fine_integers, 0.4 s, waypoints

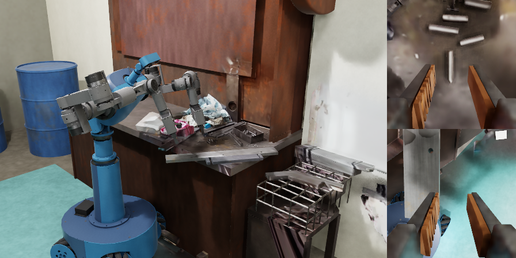R 359 -116 129, 30 17 -94, 51 -86 1, 21. L 382 207 66, 21 13 -97, 54 -84 0, 25. Camera 995 -1614 780, -32 88 -34, 94 34 0
35893,-11613,12915,-29039,-7966,-5184,2146,38155,20678,6625,-29262,-8602,-3676,2541

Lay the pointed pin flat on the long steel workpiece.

35900,-11590,12921,-29029,-7984,-5188,2132,37819,20598,1686,-29232,-8649,-3675,2470
